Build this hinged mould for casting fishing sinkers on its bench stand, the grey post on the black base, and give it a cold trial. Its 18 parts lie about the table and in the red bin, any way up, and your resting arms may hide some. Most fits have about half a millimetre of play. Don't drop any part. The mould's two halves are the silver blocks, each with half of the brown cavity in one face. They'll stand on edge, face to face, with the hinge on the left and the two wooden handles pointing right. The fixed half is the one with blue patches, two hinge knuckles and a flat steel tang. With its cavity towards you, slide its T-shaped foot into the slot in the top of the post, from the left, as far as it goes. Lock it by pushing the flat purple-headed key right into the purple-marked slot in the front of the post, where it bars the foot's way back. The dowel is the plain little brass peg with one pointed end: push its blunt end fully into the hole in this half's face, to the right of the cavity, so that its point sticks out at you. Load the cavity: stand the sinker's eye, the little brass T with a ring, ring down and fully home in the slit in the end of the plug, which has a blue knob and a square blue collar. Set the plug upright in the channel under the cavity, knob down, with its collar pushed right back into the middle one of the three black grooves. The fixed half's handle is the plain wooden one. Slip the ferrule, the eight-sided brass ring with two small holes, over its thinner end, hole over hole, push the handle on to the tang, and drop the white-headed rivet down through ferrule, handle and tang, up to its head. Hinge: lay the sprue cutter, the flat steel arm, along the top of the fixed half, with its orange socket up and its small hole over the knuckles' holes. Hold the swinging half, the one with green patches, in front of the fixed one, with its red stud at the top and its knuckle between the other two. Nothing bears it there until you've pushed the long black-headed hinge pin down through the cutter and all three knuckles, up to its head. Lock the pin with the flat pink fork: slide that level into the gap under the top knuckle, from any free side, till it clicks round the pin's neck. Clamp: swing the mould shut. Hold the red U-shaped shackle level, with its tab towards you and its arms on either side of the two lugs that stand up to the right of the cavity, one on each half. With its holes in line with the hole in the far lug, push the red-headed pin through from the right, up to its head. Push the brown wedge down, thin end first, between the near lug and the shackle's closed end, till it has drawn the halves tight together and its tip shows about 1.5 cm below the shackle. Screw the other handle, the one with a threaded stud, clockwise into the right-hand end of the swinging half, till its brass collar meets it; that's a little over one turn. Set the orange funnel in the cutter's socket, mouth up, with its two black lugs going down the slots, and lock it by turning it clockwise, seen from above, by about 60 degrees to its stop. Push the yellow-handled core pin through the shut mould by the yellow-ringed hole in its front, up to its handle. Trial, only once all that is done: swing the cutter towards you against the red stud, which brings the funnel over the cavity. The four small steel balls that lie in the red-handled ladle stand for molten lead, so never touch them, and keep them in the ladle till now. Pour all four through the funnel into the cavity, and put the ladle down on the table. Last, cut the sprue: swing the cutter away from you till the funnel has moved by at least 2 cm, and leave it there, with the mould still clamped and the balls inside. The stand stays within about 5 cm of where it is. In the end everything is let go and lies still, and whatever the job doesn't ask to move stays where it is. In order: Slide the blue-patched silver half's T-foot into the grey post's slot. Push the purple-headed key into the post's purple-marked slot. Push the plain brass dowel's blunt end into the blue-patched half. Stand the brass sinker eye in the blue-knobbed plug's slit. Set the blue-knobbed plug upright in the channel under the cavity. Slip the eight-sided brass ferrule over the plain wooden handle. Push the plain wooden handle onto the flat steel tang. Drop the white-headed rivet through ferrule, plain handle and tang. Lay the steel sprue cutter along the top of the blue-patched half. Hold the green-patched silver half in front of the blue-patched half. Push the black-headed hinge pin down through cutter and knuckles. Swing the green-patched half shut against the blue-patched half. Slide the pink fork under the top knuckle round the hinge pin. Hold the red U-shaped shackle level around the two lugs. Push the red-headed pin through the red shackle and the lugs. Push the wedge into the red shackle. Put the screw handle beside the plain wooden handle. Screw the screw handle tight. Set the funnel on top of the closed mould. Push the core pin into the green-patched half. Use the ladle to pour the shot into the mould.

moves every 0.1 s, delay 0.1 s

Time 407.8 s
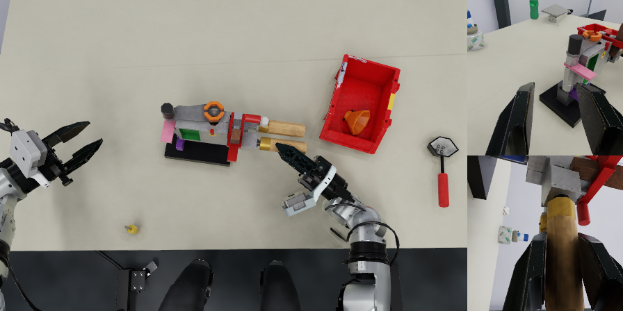C575 R514681306420484558499404472024e548677236 L439661305577511563563500422035e415637236

hold
R500501501491500500490
R500500501483500501490
R499499500478500502490
R499499499477500502490
R499499499477499503490
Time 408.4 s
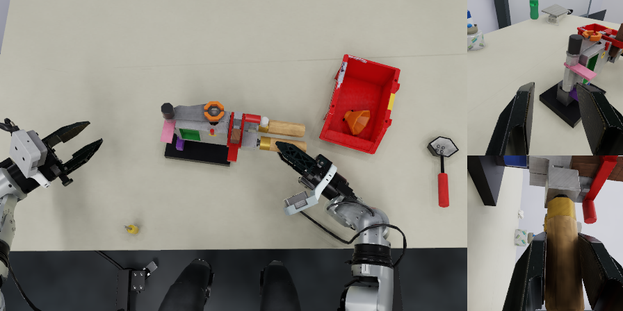C575 R514681306420494560501400490024e549677235 L439661305577511563563500422035e415637236

R499499500477499503490
R499500500476499503490
R499499499476500503490
R499499499476500503490
R499499499476500504490
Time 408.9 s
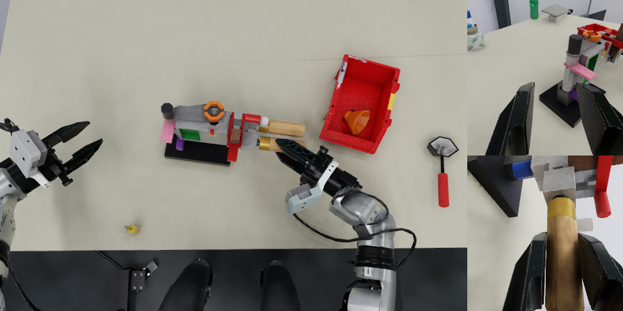C575 R514682306420512559504403525024e550677234 L439661305577511563563500422035e415637236

R499500500476500504490
R499500500476500504490
R499500500475500503490
R499499500475500503490
R499500500475500503490
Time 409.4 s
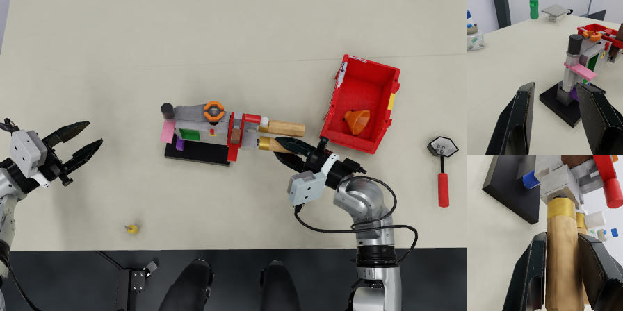C575 R513682306419526553508416553024e552675234 L439661305577511563563500422035e415637236

R499501500475500504490
R499500500481500503490
R499500499487500503490
R500500500493500502490
R499500500497500501490
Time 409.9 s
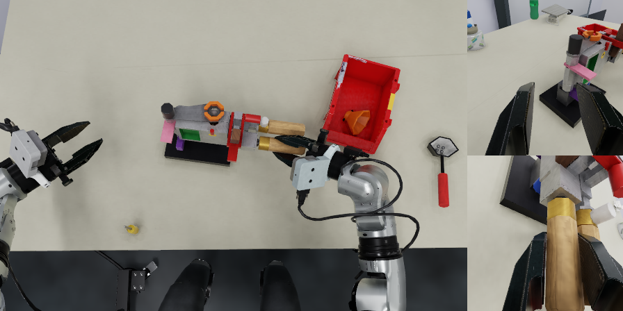C575 R513682306417537543511436576024e553671238 L439661305577511563563500422035e415637236

hold
hold
hold
R500500500500500500514
R501500500500500500509
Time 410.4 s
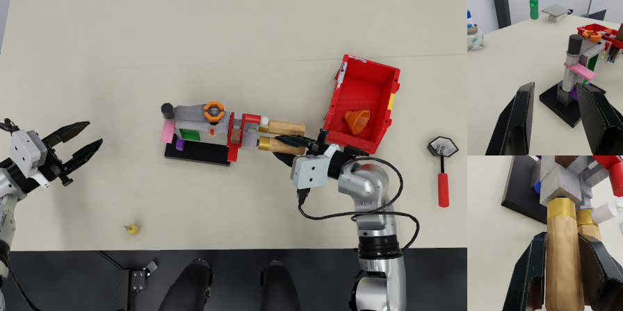C575 R513682305417537541511438578025e553671238 L439661305577511563563500422035e415637236

R504498499508500500505
R508495499516501499500
R510493498522502499500
R510492498524501498500
R506492499525501498500
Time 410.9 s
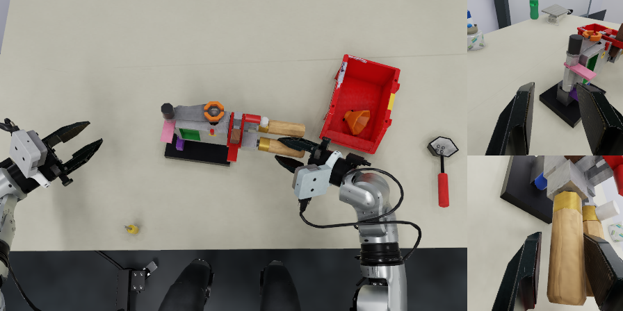C575 R515683304418533547510427568032e553673235 L439661305577511563563500422035e415637236

R504494500524501498500
R502496501524501499500
R502497501523501499500
R502498500523501499500
R503498500523501498500
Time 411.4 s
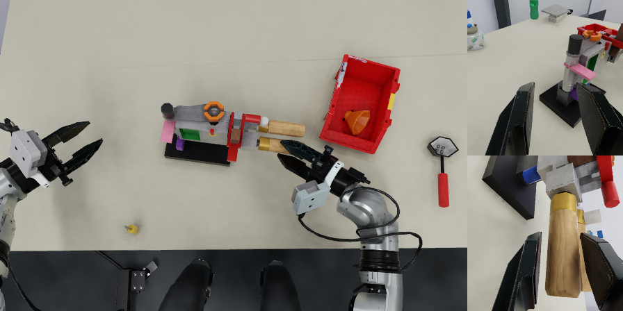C575 R516682304419518556507408540032e552676232 L439661305577511563563500422035e415637236

R502498500523500498500
R502500499522500498500
R501499500522500498500
R500499501523501498500
R498498503522501498500
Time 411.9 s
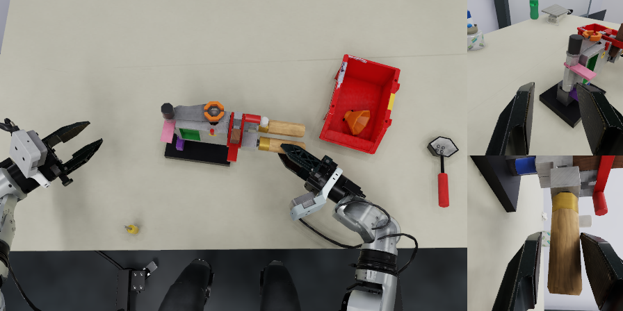C575 R516683304420503560503400508032e549678233 L439661305577511563563500422035e415637236

R496499504521500498500
R497498504515500499500
R494500503515500498500
R493498503517500499500
R494498503514500499500
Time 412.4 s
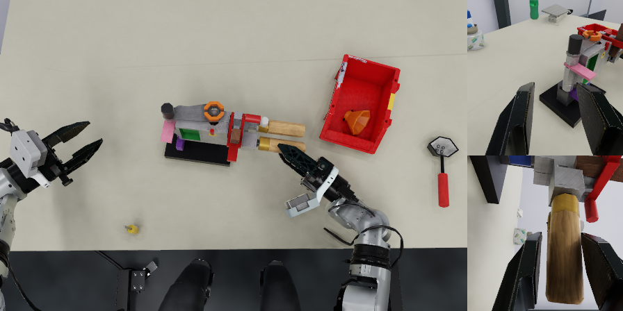C575 R514682305420490560499402482032e547678235 L439661305577511563563500422035e415637236

R497499501507500500500
hold
R499498500
hold
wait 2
R499499500501499500478
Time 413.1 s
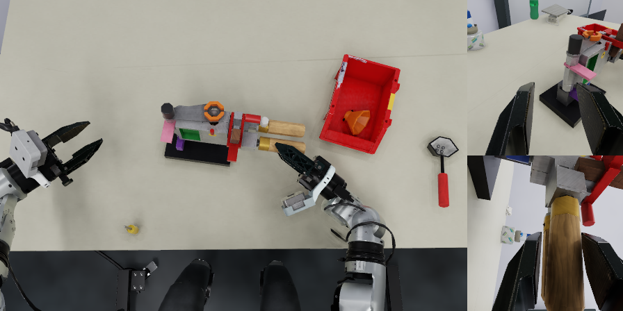C575 R514682306420485559498404473032e546678236 L439661305577511563563500422035e415637236

R499499500501499500478
R499502500499500499485
R500502500499500499485
R500501500500500499485
hold
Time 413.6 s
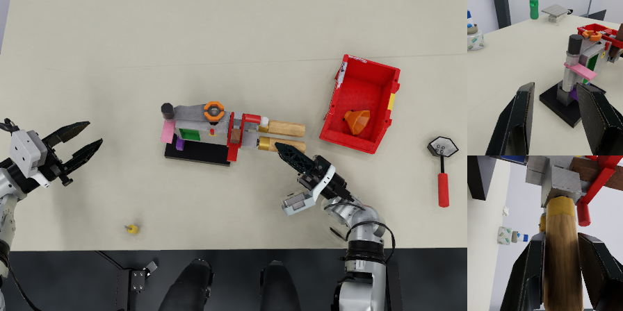C575 R514681306420484558499404472026e546678236 L439661305577511563563500422035e415637236

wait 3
R499501500491500500490
R499500500483500501490
R498499499478499502490
R499500499477499502490
R499500499476499503490
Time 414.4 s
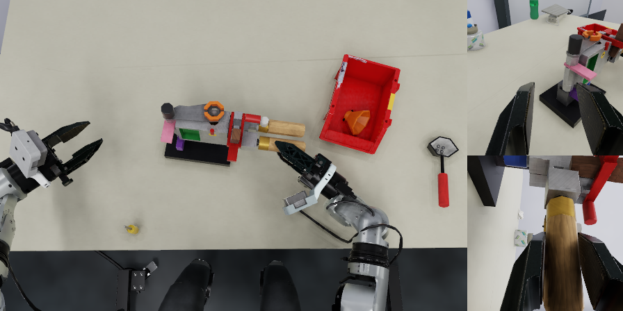C575 R513681306420494560500401490026e547678235 L439661305577511563563500422035e415637236

R499500499476500503490
R499500499476500504490
R499500499477500504490
R498500499476500504490
R499500499476500504490
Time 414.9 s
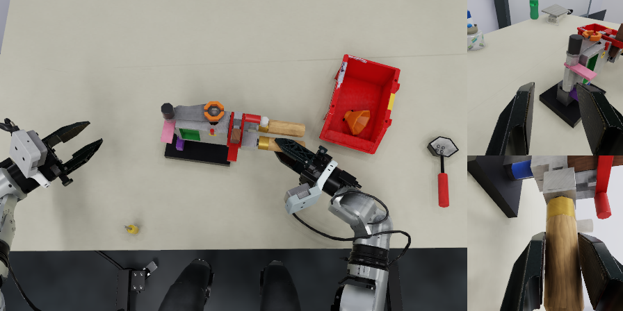C575 R513682306420511559504403524026e547679235 L439661305577511563563500422035e415637236

R499500500475500504490
R498500500475499504490
R498500499475499504490
R498500499475500504490
R498500499476500504490
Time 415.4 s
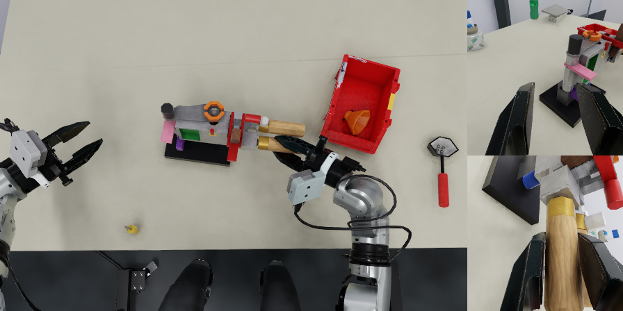C575 R513682306419526552507416554026e548677235 L439661305577511563563500422035e415637236

R499500500476500504490
R499500500482500503490
R499500499487500502490
R499500500493501502490
R499500500497501501490
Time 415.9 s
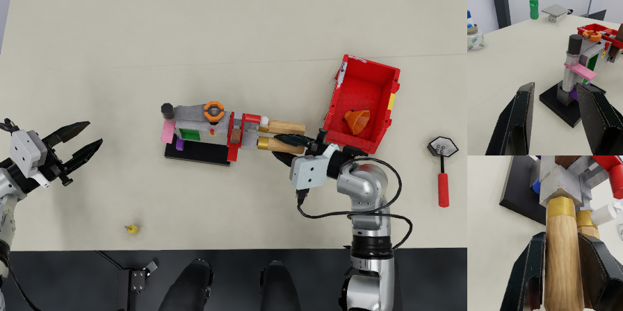C575 R513682306417537542510437577026e549674239 L439661305577511563563500422035e415637236

hold
hold
R500500500500500500514
R500500500500500500507
R504498499508500500500
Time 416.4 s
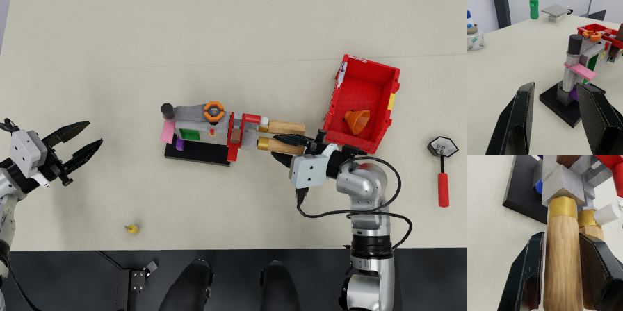C575 R513683305417539540510439578031e549674239 L439661305577511563563500422035e415637236

R508494499516501500500
R510493498522502499500
R510493498523502499500
R507494498524501498500
R504495500524500499500
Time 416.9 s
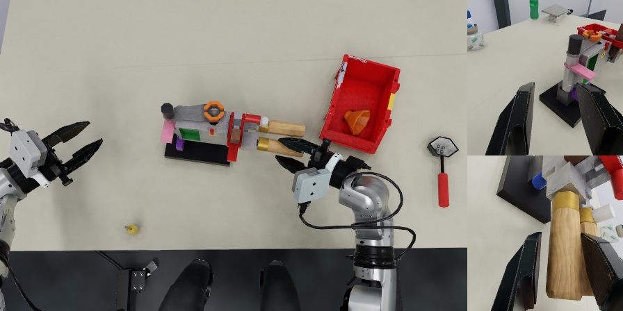C575 R515683304418530549508423563033e550676235 L439661305577511563563500422035e415637236

R503496501524501499500
R503497501523501499500
R503499500523501498500
R503499500522501498500
R502500499522501498500
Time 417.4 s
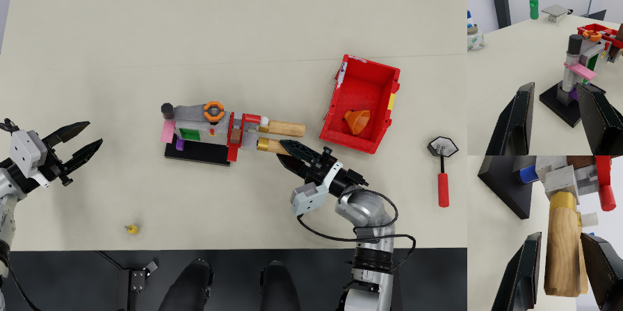C575 R515682304419516557505406533033e548679233 L439661305577511563563500422035e415637236

R503500499522501499500
R502501500522501498500
R501501501522500498500
R498500503521500498500
R496500504521500498500
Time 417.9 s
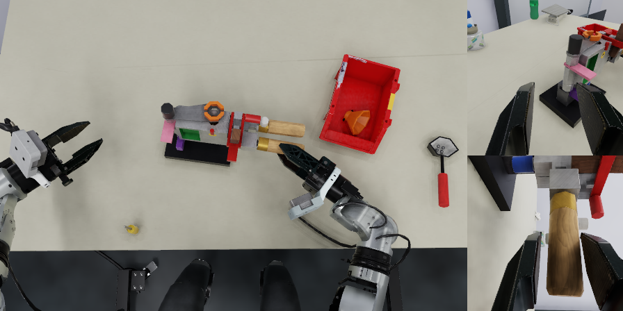C575 R515682304420501560502400504033e546680234 L439661305577511563563500422035e415637236

R496500503514500499500
R495500503515500498500
R494498504517500499500
R495499503514500499500
R497499501507500500500
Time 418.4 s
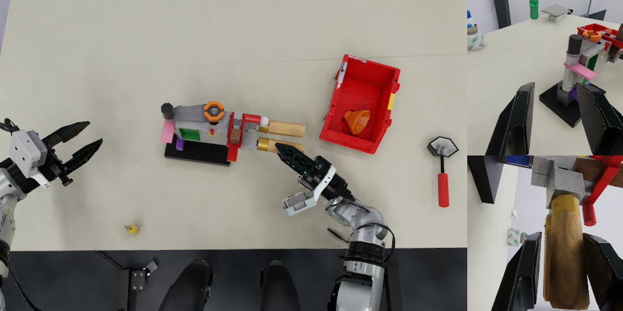C575 R514682306420488559499402479033e545679236 L439661305577511563563500422035e415637236

Re504497500
Re505497500
hold
hold
hold
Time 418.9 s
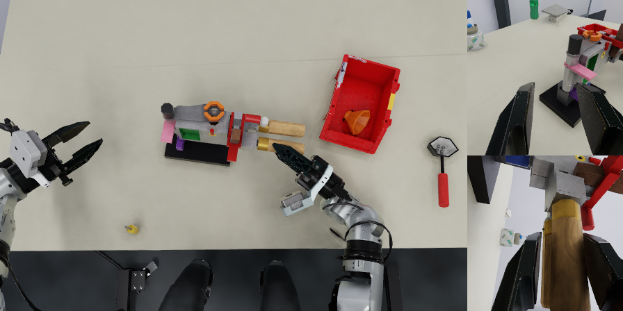C575 R513682306420485558498404473033e546678236 L439661305577511563563500422035e415637236

hold
hold
hold
R501500500500500500478
R501500500500500500478
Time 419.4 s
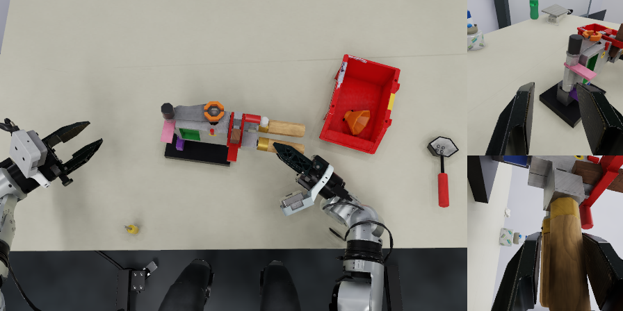C575 R513681306420484558499404472029e546678236 L439661305577511563563500422035e415637236

R500503501499500498487
R500503501499500498487
R500503501499500499487
R500502500
hold
hold
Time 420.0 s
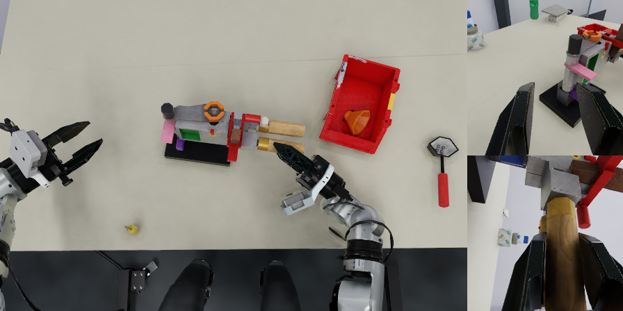C575 R513681306420483557500404472025e546678237 L439661305577511563563500422035e415637236

hold
R500501500492500500490
R500500500484500501490
R499500500478500502490
R499500500476500502490
R500500500476500502490
R499500498477499503490
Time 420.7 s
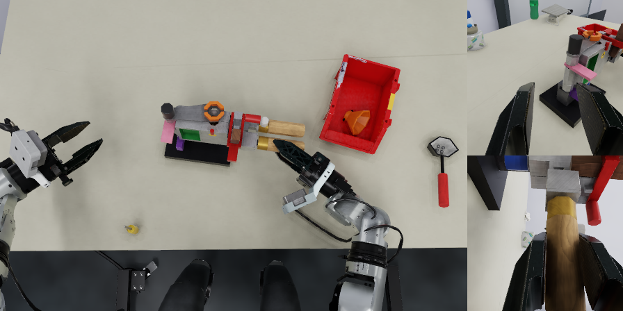C575 R513681306420498560501400497024e546679236 L439661305577511563563500422035e415637236

R500500498477499504490
R500500498476500504490
R499500498476500504490
R499500498476500504490
R499500498476499504490
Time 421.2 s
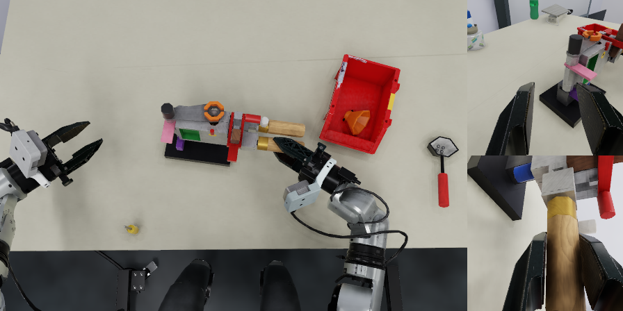C575 R513682306420515557504405531024e545679235 L439661305577511563563500422035e415637236

R499500498475499504490
R499500499475499504490
R499500499476500504490
R499500499476500504490
R499499499476500503490
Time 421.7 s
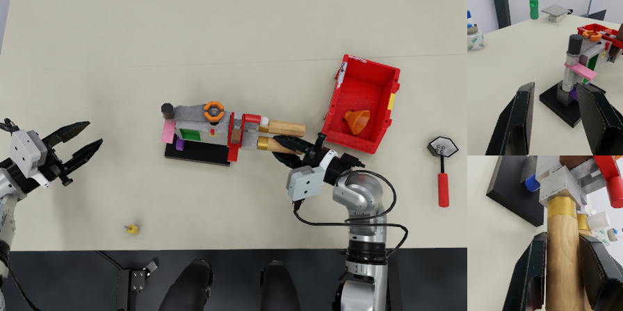C575 R513682306418530549509423563024e547677237 L439661305577511563563500422035e415637236

R499499499482500503490
R499499499488500502490
R499499500494500502490
hold
hold
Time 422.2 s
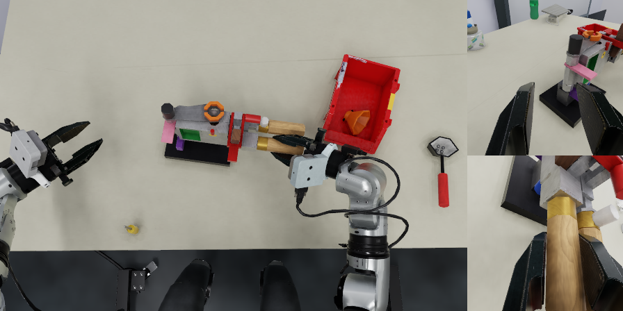C575 R512682306417537541511438578024e547675239 L439661305577511563563500422035e415637236

hold
hold
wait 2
R500499500500500500514
R500500500500500500509
R503498499508500500505
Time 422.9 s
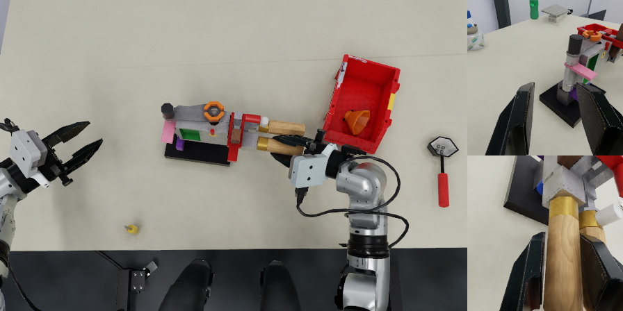C575 R512683305417538540510440579030e548675239 L439661305577511563563500422035e415637236

R507495499517501500500
R509494497522501499500
R510494497524501498500
R506495498524501498500
R503496500524501498500
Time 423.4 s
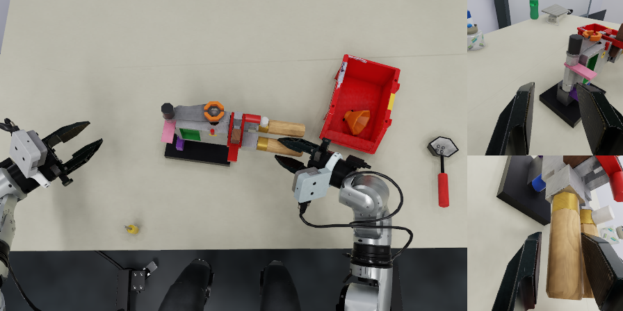C575 R515682304418530548509423563032e548677235 L439661305577511563563500422035e415637236

R501498501523501498500
R501499500523501498500
R501500499523501498500
R501501499523501498500
R501501499522501498500
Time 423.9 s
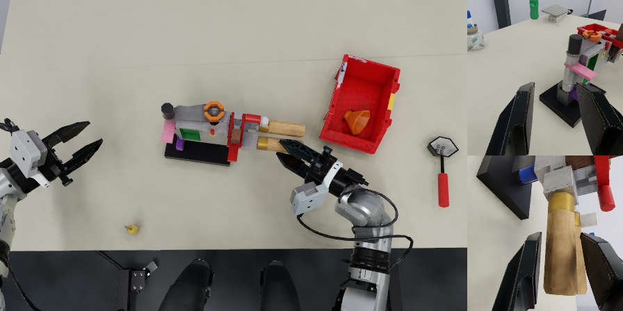C575 R515682304419515557506406533032e547679233 L439661305577511563563500422035e415637236

R501502498522500498500
R500501499522500498500
R499502499522500498500
R496502501521500497500
R494502503520500497500
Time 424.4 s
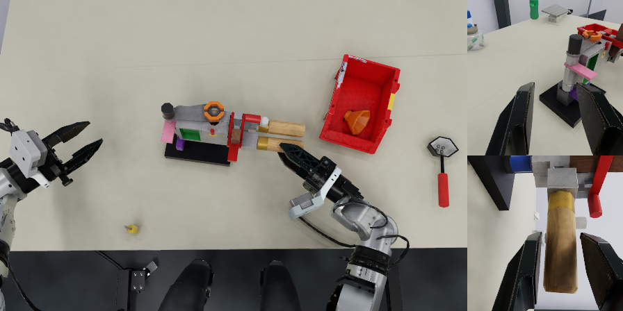C575 R515682304420500560503400504032e545680234 L439661305577511563563500422035e415637236

R494501503515500498500
R493501503515500498500
R493499503517500499500
R494499503513500499500e505495504
R495500501507499499500e506495502
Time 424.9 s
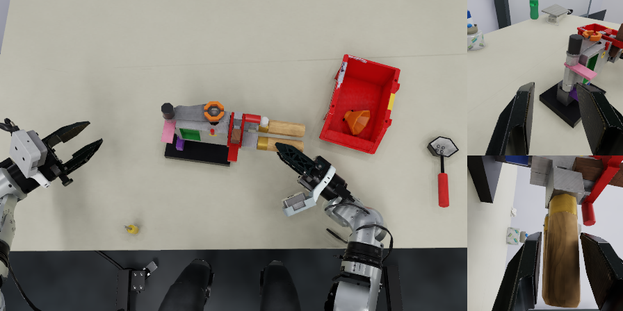C575 R514682306421488560499402478032e544680236 L439661305577511563563500422035e415637236

R497499500
R497499499
hold
hold
hold
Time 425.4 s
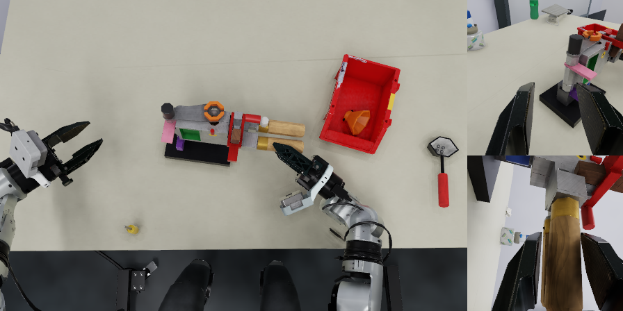C575 R513682306420485558498404473032e545679236 L439661305577511563563500422035e415637236

R500499500500500501478
R500499500500500500478
R500502500500500499486
R500502500500500499486
R500502500499500499486
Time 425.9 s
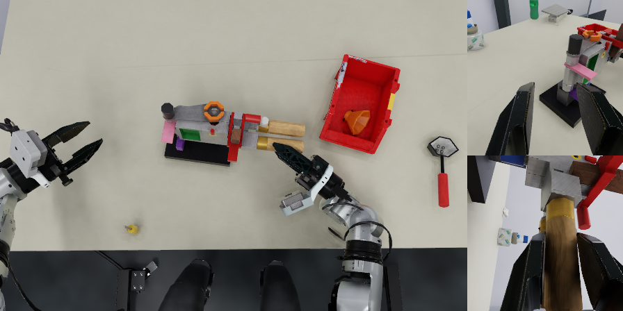C575 R513681306420484558499404472026e545679236 L439661305577511563563500422035e415637236

R500503500
R500502500
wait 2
R499501500492500500490
R499500500484500501490
R499500500478500502490
R499500499476500503490
R499500499476499503490
R499500499477499503490
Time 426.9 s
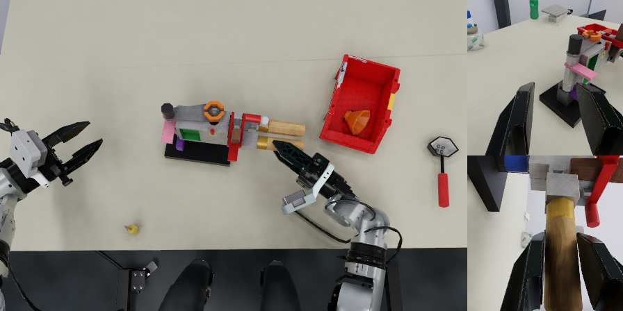C575 R512681306420497560501400497026e545679235 L439661305577511563563500422035e415637236

R499500499481500503490
R499500500485500503490
R499500500487500503490
R499501500487500503490
R499500500488500502490
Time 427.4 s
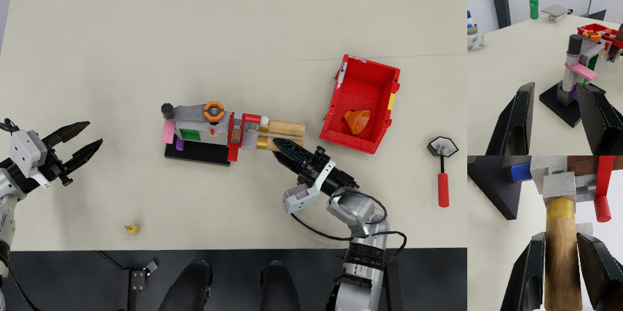C575 R512681306420509559504402520026e544680235 L439661305577511563563500422035e415637236

R499500500488500502490
R499500500488500503490
R499501499487500503490
R500500500500500500490
R500500500500500500490
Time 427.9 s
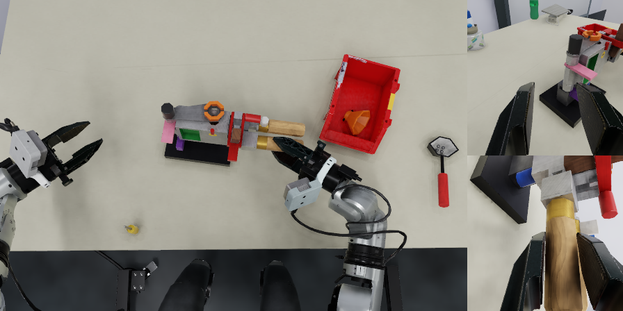C575 R512681306419517556506407537026e545680235 L439661305577511563563500422035e415637236

hold
hold
hold
hold
hold
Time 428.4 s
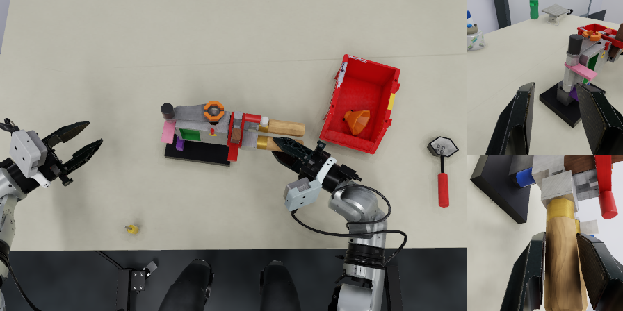C575 R512681306419517556505407536026e545679235 L439661305577511563563500422035e415637236

R500499500
hold
hold
hold
hold
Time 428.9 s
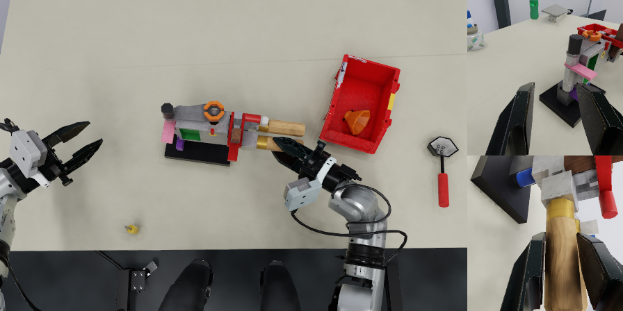C575 R512681306419518556505407537026e546679235 L439661305577511563563500422035e415637236

R500499500501500501514
R500499500501500501512
R500499501501500501509
R500497501
R500497501
